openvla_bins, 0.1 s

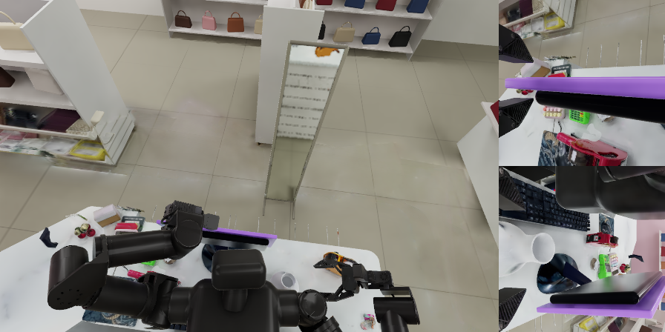R 240 430 1023, -88 18 45, 12 -82 56, 89. L -307 207 1006, -50 27 82, -13 91 -38, 44. Camera 1337, 3 -56 -83

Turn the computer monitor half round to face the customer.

128 128 128 128 128 128 222 125 122 119 128 128 128 111
